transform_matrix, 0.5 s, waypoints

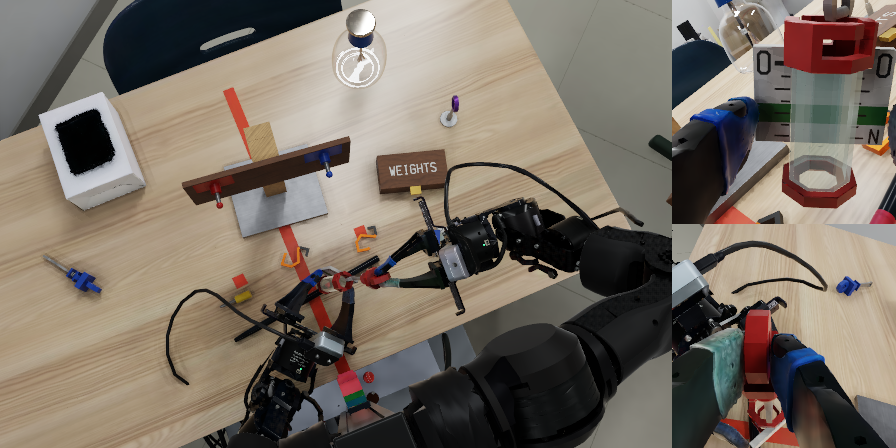R 180 -93 216, 5 99 -11, 96 -2 29, 8. L 217 -38 92, 65 -75 10, -64 -62 -46, 52. Camera 76 21 1105, 21 -9 -97, -39 -92 0
right matrix: -0.286 0.957 0.051 0.180 0.121 -0.017 0.992 -0.093 0.950 0.291 -0.111 0.216; gripper: 0.008
left matrix: -0.403 -0.643 0.651 0.217 -0.235 -0.615 -0.753 -0.038 0.885 -0.456 0.097 0.092; gripper: 0.052

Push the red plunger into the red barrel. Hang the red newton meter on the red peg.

right matrix: -0.296 0.954 0.050 0.185 0.129 -0.012 0.992 -0.086 0.946 0.300 -0.119 0.199; gripper: 0.000
left matrix: -0.417 -0.639 0.646 0.215 -0.225 -0.616 -0.755 -0.042 0.880 -0.460 0.113 0.097; gripper: 0.037
